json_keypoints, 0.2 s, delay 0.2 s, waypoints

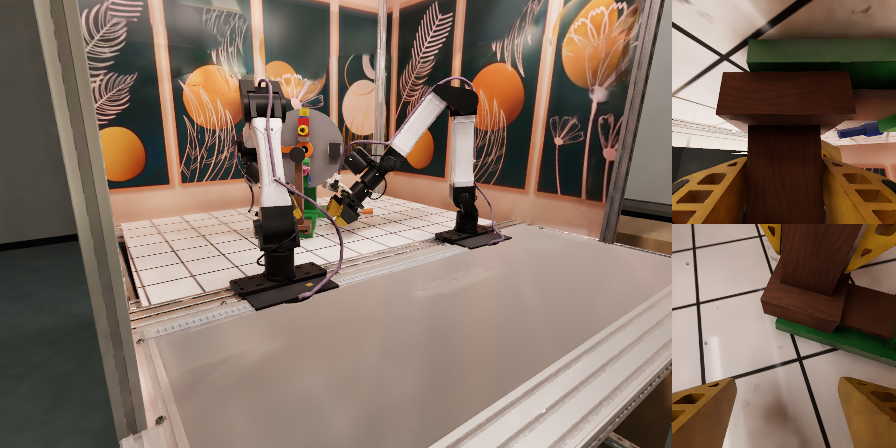R 223 24 52, 21 69 -69, 96 -26 3, 69. L 270 114 76, -39 -58 -71, 83 -56 0, 44. Camera -667 608 328, 80 -54 -26, -55 -83 0
{"right": {"points": [198.7, -58.4, 135.6, 180.5, 36.1, 51.2, 266.3, 12.8, 53.5]}, "left": {"points": [317.0, 184.5, 161.4, 296.2, 96.2, 76.5, 242.9, 132.5, 76.2]}}

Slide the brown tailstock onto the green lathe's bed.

{"right": {"points": [199.7, -58.0, 136.4, 180.5, 36.4, 51.9, 267.4, 12.9, 53.8]}, "left": {"points": [327.8, 177.5, 160.4, 302.6, 92.4, 75.3, 258.1, 122.5, 75.3]}}
